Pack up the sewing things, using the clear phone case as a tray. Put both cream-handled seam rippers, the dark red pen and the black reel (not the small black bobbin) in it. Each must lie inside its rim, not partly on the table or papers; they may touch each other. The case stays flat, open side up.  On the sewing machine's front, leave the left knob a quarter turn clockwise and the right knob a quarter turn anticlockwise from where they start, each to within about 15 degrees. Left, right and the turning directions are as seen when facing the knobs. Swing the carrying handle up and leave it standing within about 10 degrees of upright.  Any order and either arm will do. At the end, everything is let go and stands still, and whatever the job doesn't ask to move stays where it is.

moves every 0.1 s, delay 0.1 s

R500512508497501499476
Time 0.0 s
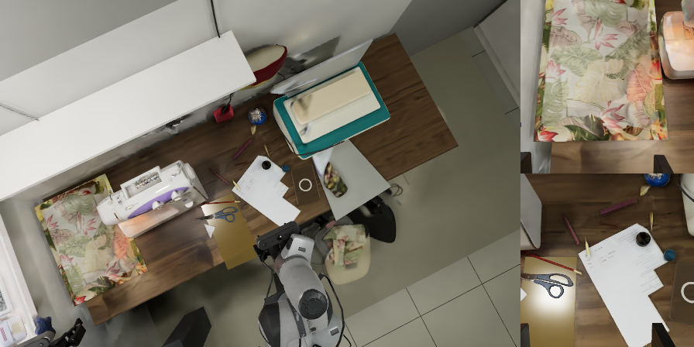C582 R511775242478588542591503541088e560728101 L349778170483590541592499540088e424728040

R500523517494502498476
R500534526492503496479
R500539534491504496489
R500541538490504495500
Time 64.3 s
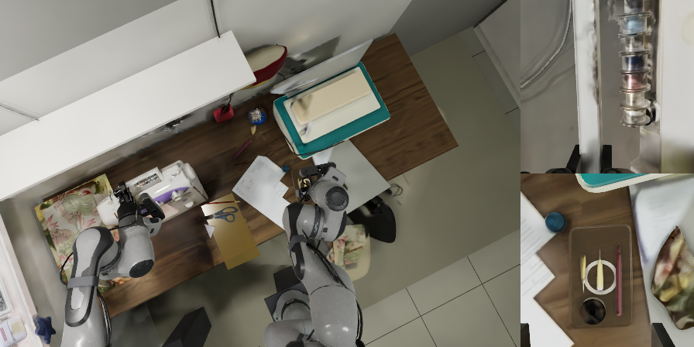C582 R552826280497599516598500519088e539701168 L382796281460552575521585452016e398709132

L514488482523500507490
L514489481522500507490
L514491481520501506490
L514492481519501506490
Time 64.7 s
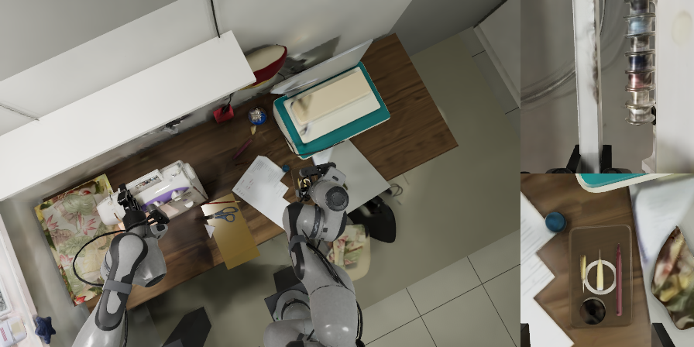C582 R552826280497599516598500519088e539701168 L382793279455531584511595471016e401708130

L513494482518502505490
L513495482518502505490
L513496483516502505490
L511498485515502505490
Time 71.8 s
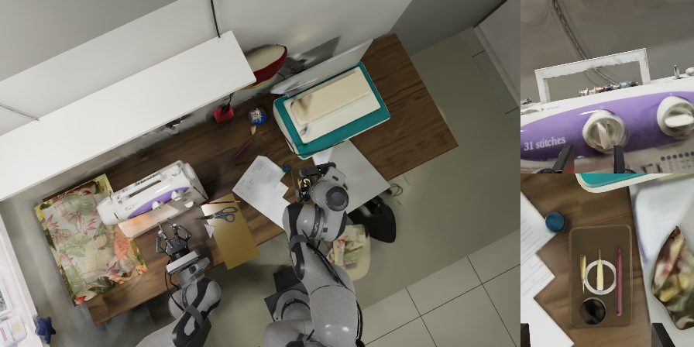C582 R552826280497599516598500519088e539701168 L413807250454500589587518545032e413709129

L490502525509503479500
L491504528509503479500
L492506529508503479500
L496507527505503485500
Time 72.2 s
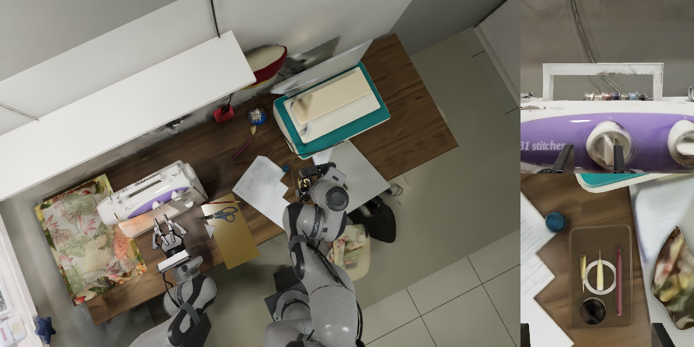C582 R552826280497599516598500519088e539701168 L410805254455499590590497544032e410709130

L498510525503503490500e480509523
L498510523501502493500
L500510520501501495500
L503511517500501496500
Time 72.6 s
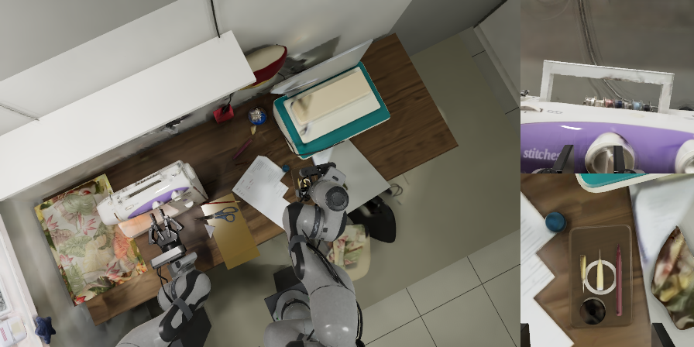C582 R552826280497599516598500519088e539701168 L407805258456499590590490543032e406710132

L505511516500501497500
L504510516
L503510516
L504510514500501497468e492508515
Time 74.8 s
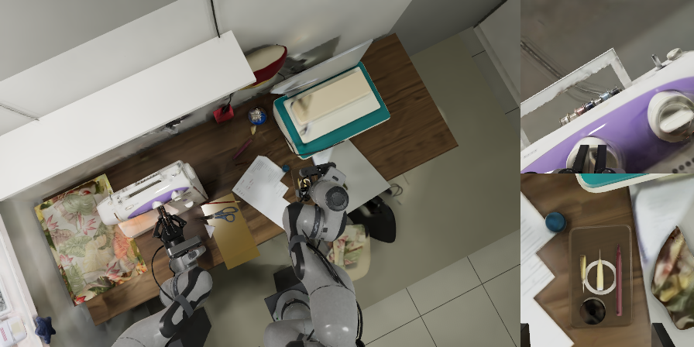C582 R552826280497599516598500519088e539701168 L412806261460499592567568530009e405711135

L486508504470497564491
L484507504476496550491
L483505503483496537491
L483503503490496523491
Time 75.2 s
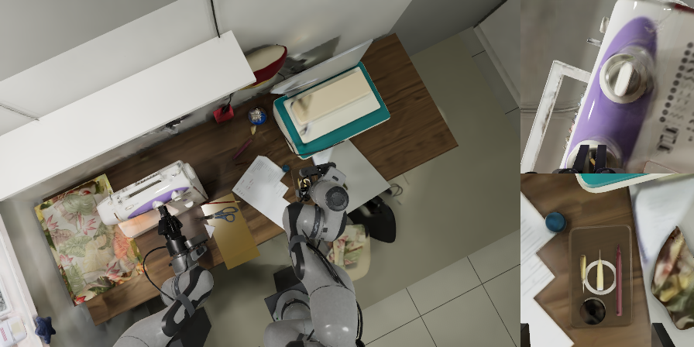C582 R552826280497599517598500519088e539701168 L413808261460500592521597509009e406711136

L482502503494496513492
L484502500497496507522
L485502497498496505522
L494501491498496504521
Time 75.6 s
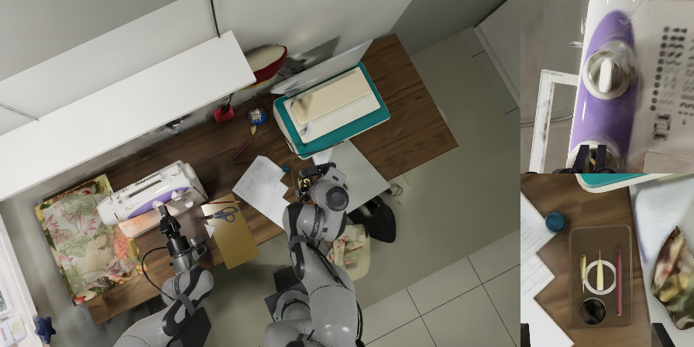C582 R552826280497599517598500519088e539701168 L412808261460500592512599505011e407712136

L505501485498497505519
L522500492497498507510
L533499500496499509500
L538499510496499510500
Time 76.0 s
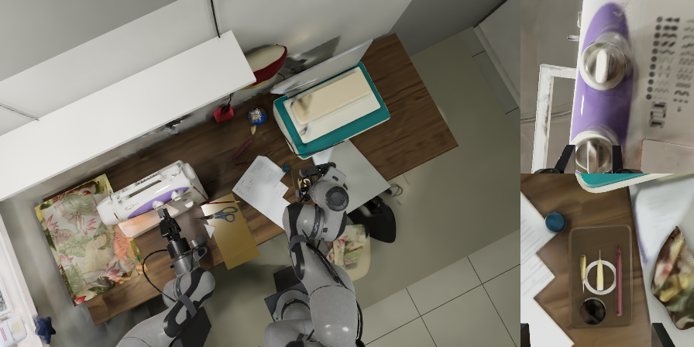C582 R552826280497599517598500519088e539701168 L415808258458500591507600503030e408712135

L539500517495499510500
L534504525495498509500
L529508531495498509500
L517511529496497506500
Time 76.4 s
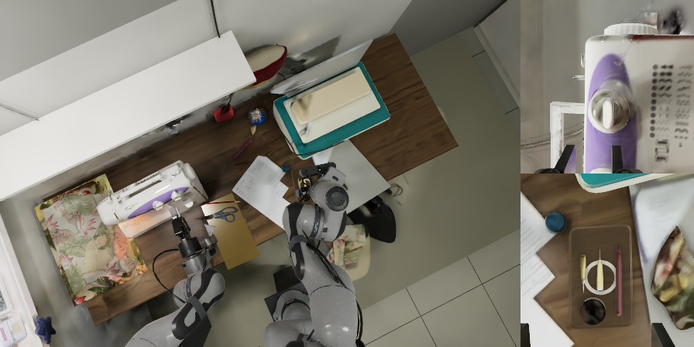C582 R552826280497599517598500519088e539701168 L425805262459499591499600500030e410713136

L507512526497497504500
L501513521498498503500
L499511518498498502500
L498510516498498502500
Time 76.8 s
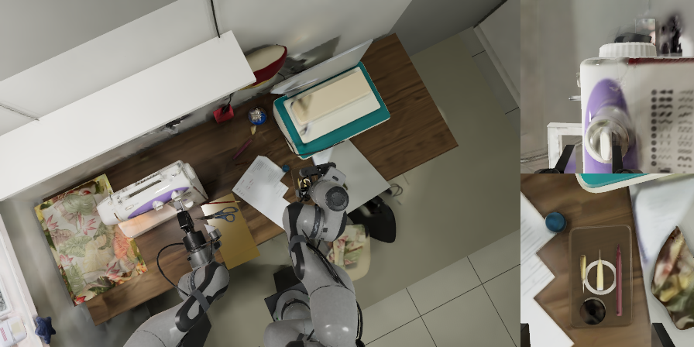C582 R552826280497599517598500519088e539701168 L426806266458499591497600499030e411715139

L498509516
L499509515
L500509514
L501510512498500502470
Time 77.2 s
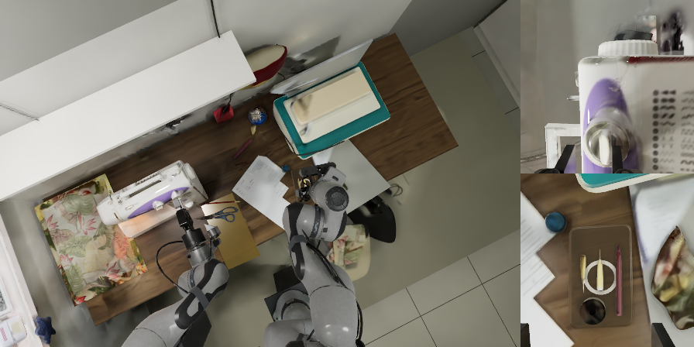C582 R552826280497599516598500519088e539701168 L425806268457499590496600499030e411716141

L501510511498500502470
L501510510498500501472
L502505511499500501482
L502501511500500501492
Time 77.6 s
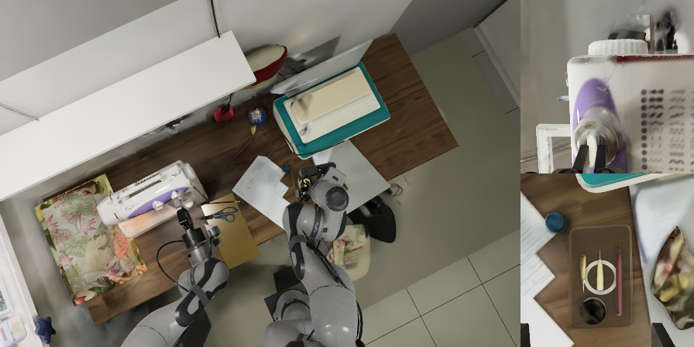C582 R552826280497599516598500519088e539701168 L425808268457500590496600498008e412716142

L502501511500500501492
L502501511500500501492
L502501511
L502501511
L502501511
L502501511
L502501511508500482492
L502501511517500464492
L502501511526500446492
L502500511530500436492
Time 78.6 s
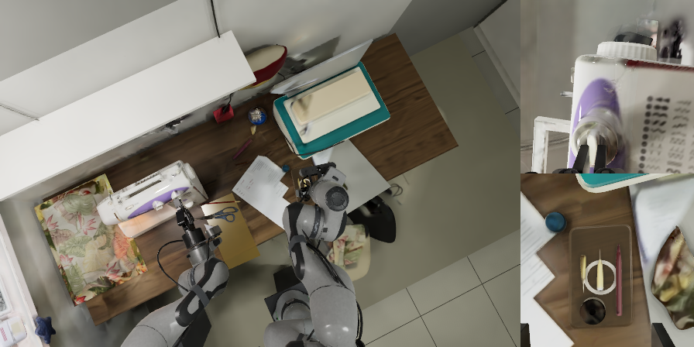C582 R552826280497599516598500519088e539701168 L425808268457501590521597509008e411716142

L501499511533500431492
L501498511535500429492
L500497511534499431492
L500496510533499434492
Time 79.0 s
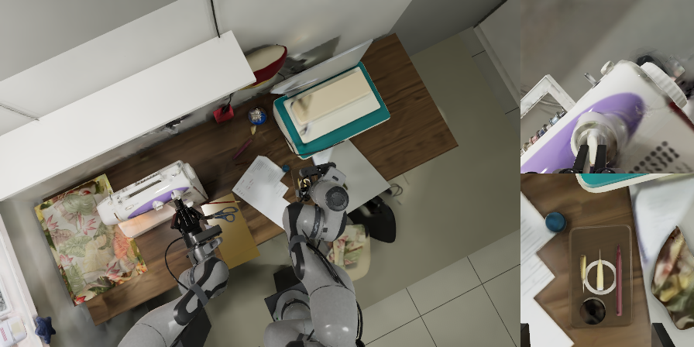C582 R552826280497599516598500519088e539701168 L426809268458502591576555534008e410717143

L499495510527499448492
L498494510521499461492
L497494509514499476492
L496494509509499486492
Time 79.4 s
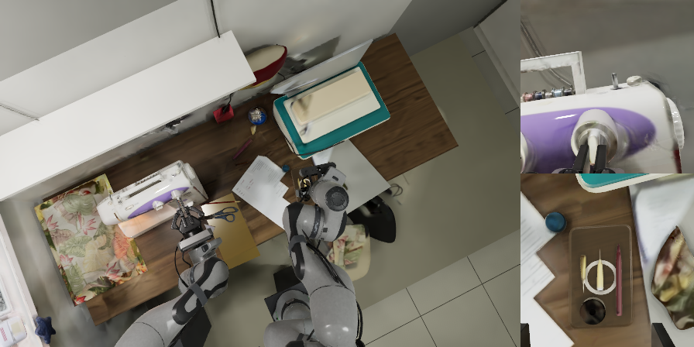C582 R552826280497599516598500519088e539701168 L427809268458503591590510542008e409717143

L498494506507499493522
L499494502505499495522
L504494491505499496521
L511499477503500496512
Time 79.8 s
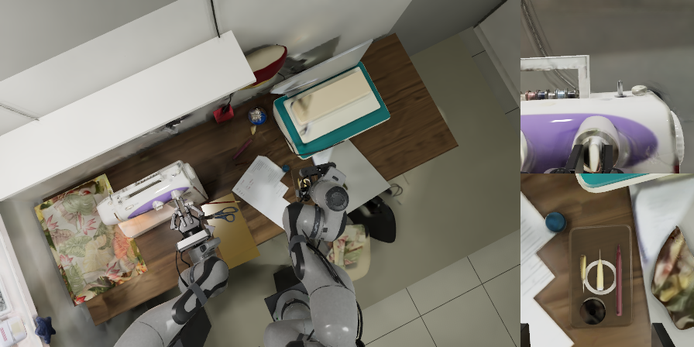C582 R552826280497599516598500519088e539701168 L426807269457501590590505543027e409717143

L514499463502500497540
L514499453502500497540
L508497460502499497540
L504493460502499497540
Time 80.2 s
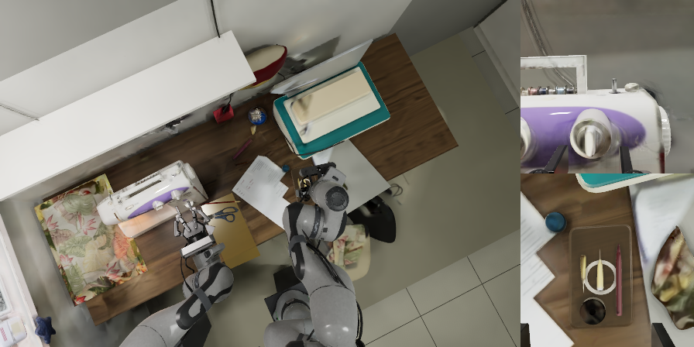C582 R552826280497599516598500519088e539701168 L432808262458501591591505542050e410716141

L500492463502499497538
L498491463502499497530
L498493469502500498521
L498493472502500498512e497490483
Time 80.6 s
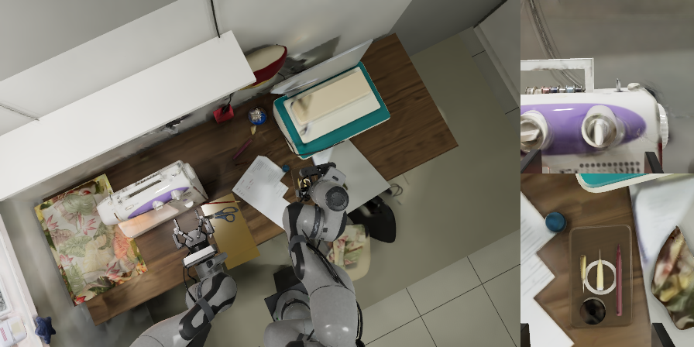C582 R552826280497599516598500519088e539701168 L433806255458501591591505542086e410713137

L498494474502499498500e497491485
L497495475502499497500
L496496477502499497500
L495496478502499497500
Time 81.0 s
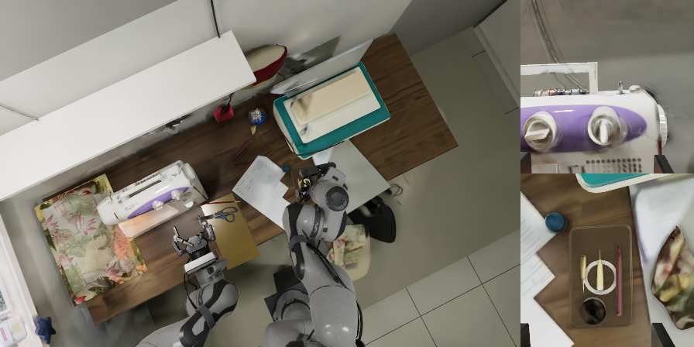C582 R552826280497599516598500519088e539701168 L434805250458501591591505542089e410711134

L495496479502499497500
L496496479502499497500
L496496481502499497500
L496497484502499497500
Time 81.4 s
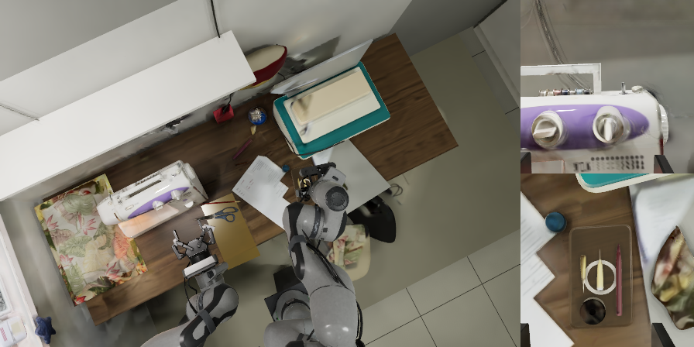C582 R552826280497599516598500519088e539701168 L434805248458501591591505542089e410710132

L495497487502499497500
L495498488502499497500
L495499489502499497500
L496499489502499497500
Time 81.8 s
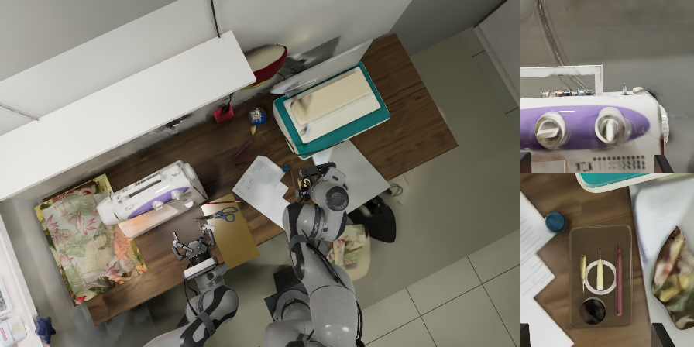C582 R552826280497599516598500519088e539701168 L433804247458501591591504542089e410710131

L497499491
L498499494
L498499497
hold
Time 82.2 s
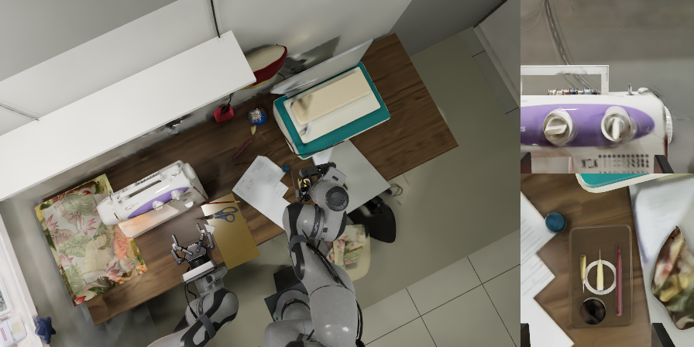C582 R552826280497599516598500519088e539701168 L433804244457500590590502543089e410709130

hold
hold
hold
hold
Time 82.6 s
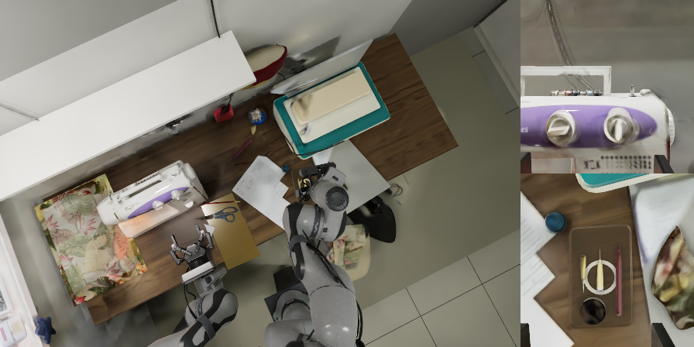C582 R552826280497599516598500519088e539701168 L432804244457500590590501543089e410709130

hold
hold
hold
hold
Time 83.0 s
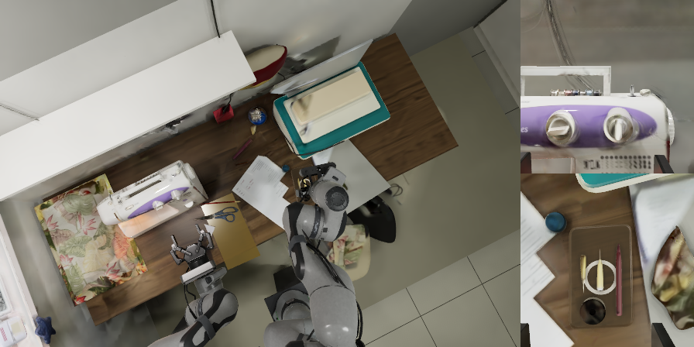C582 R552826280497599516598500519088e539701168 L432804244457500590590501543089e410709130

hold
hold
hold
hold
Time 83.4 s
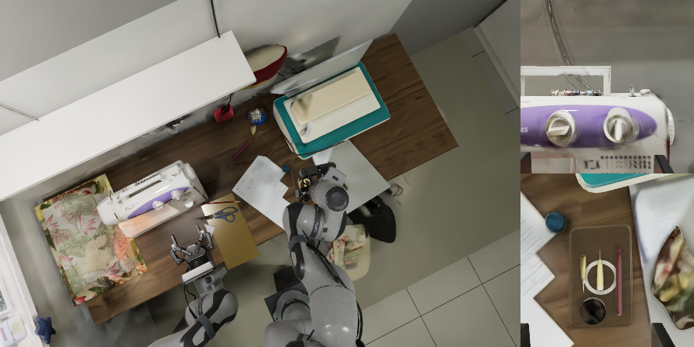C582 R552826280497599516598500519088e539701168 L432804244457500590590501543089e410709130

hold
hold
hold
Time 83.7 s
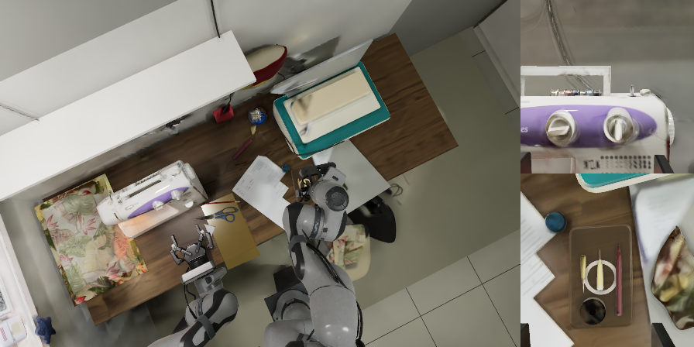C582 R552826280497599516598500519088e539701168 L432804244457500590590501543089e410709130

hold
hold
hold
hold
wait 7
done
